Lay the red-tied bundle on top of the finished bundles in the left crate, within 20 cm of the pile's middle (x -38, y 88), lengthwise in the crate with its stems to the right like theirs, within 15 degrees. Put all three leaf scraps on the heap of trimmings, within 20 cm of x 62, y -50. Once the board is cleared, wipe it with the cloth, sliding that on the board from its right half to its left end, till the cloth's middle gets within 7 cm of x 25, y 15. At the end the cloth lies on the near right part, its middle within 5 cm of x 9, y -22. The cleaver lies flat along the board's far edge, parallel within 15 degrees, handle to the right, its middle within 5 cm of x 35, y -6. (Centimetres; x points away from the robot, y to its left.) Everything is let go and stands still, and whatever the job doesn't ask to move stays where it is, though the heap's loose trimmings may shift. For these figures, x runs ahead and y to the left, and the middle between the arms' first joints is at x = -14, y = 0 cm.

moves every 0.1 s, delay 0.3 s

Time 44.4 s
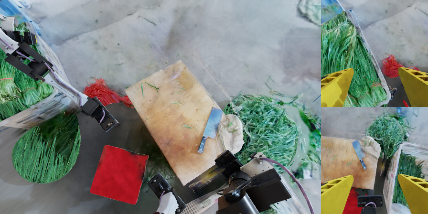C574 R569646239539586533568498426094 L324680393495589546600502506093

L620530550489526498500
L626531539489526499500
L632529528489526500500
L635528515489527501500
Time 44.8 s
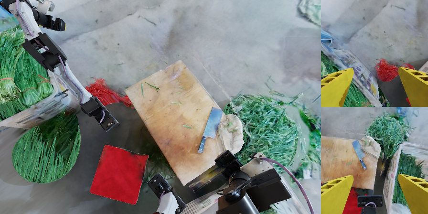C574 R569646239539586533568498426094 L360681419509590542597502475093

L636530501489527503500
L634530488489527504500
L631529475490526505500
L627529463490526506500
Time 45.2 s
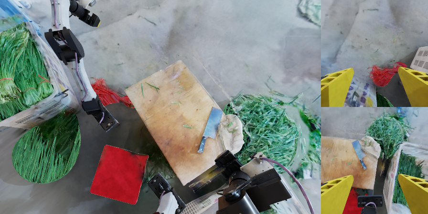C574 R569646239539586533568498426094 L407685430521592532582501443093

L621530451491526507500
L613530441491525508500
L603530433492524509500
L593529428493523509500
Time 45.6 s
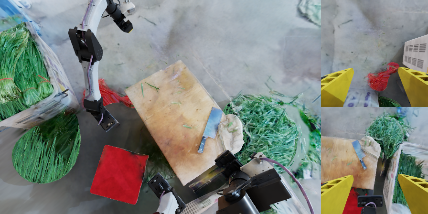C574 R569646239539586533568498426094 L455687424528594521558501419093

L583529423494523510500
L572528420495522510500
L561528419496520510500
L552527420496519510500
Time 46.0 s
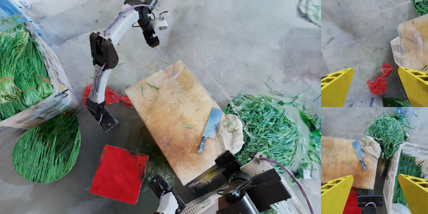C574 R569646239539586533568498426094 L494690402529595510530501405093

L542526424497517510500
L534524430498516509500
L526522436499514509500
L519522443499512509500
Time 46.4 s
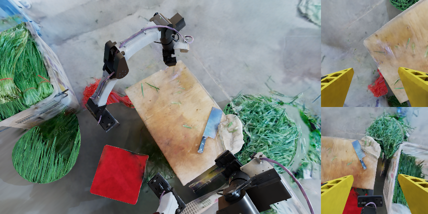C574 R569646239539586533568498426094 L518693375526597501503500400093

L512522451500510509500
L507522460500508509500
L503520471500505508500
L498520483499503508500
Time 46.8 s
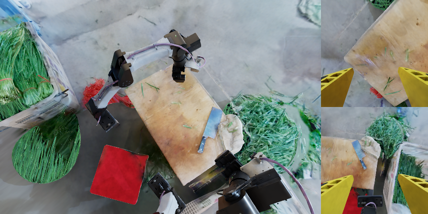C574 R569646239539586533568498426094 L530694353523597497485501401093

L495520492499501508500
L493520497499500508500
L493518500500499507500
L494517500500499506500
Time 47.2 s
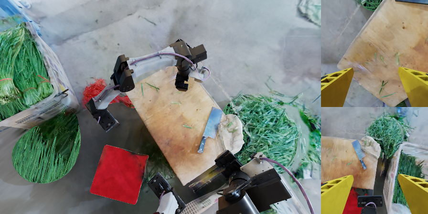C574 R569646239539586533568498426094 L534695343522598496478501403093

L494516500500499506500
L494516500499499506500
L494515500499500506500
L495513500499500505500
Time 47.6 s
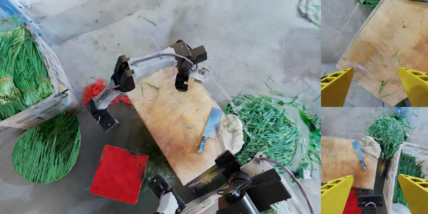C574 R569646239539586533568498426094 L533696343520598496478501402093

L497507500
hold
L499497500
L500497500
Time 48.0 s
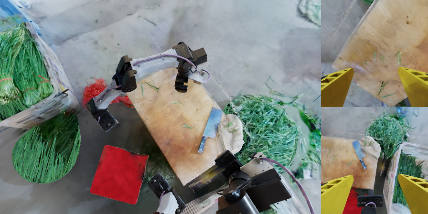C574 R569646239539586533568498426094 L533700343516599496479499402093

L501497500
L501497500
L501497500
L501497500
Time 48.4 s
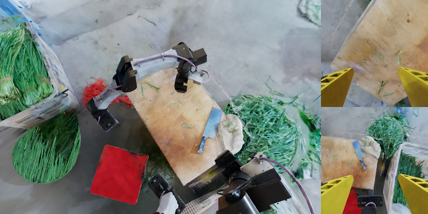C574 R569646239539586533568498426094 L532700343515599496479499402093

L501497500
L501497500
L501497500
L501498500
L501497500
L501498500
L501498500
L500498500
L500498500
L500498500
L500509499500500499479
L500518500500500499479
L500517500500500500489
L503514501501500498460
L506512501501500496461
L503516501501500498480
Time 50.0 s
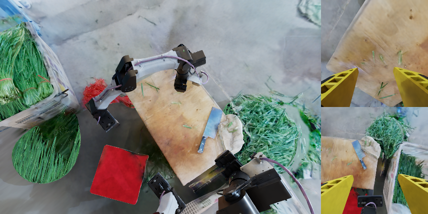C574 R569646239539586533568498426094 L531704342513599495479498402073

L503512501
L505507502501500497500
L503507502
L502508501
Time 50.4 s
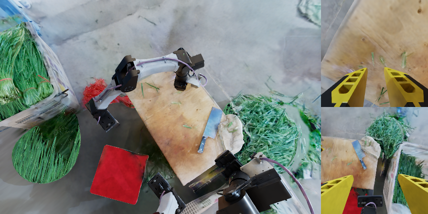C574 R569646239539586533568498426094 L531710342513599495479498402034

L501508500
L501508500
L501506500
L501503500
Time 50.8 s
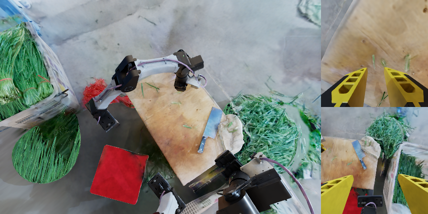C574 R569646239539586533568498426094 L531713342514599495479498402034

hold
hold
hold
hold
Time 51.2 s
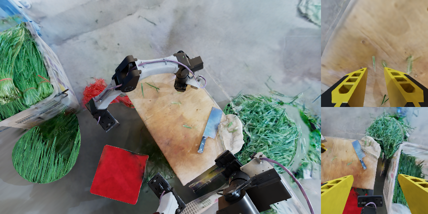C574 R569646239539586533568498426094 L532714343515599496479499402034

hold
hold
L500498500
L500498500
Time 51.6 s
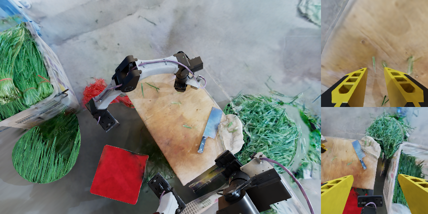C574 R569646239539586533568498426094 L532715343515599496479499402034

L501501501
L502503501
L502506501
L502509501
L502512501
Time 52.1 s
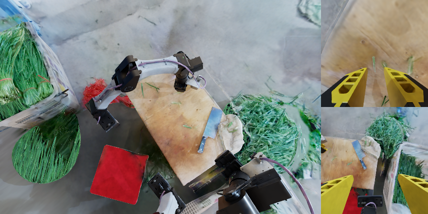C574 R569646239539586533568498426094 L532715343515599496479499402034

L502514501
L502516501
L500519501
L499521500
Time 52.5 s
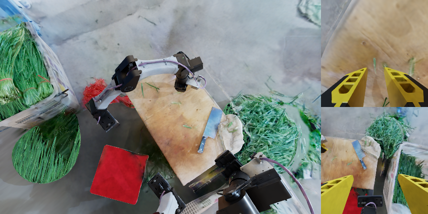C574 R569646239539586533568498426094 L533716343516599496479500402034

L499523500
L499523500
L500524500
L499526499499500503500
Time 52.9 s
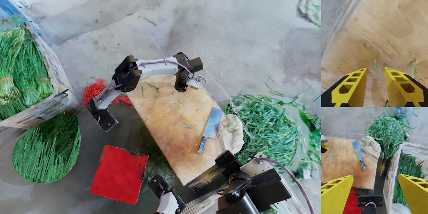C574 R569646239539586533568498426094 L533717343517598497479500402034

L498528499499500503500
L498529499499500503500
L497529500499500504500
L498528500499500503500
